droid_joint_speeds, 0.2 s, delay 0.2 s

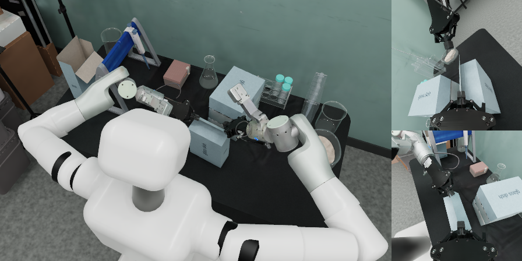R joints 76 65 -74 -120 75 45 19, 394 -48 284, 29 71 -64, 92 -38 0, 0. L joints -31 58 38 -107 -18 -8 -50, 415 68 232, 23 -87 -43, -78 10 -62, 1. Camera -250 -233 1255, 50 23 -83, 42 -91 0

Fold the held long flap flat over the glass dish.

[0.00, 0.00, 0.00, 0.00, 0.00, 0.00, 0.00, 1.00, 0.00, 0.00, 0.00, 0.00, 0.00, -0.01, 0.00, 1.00]
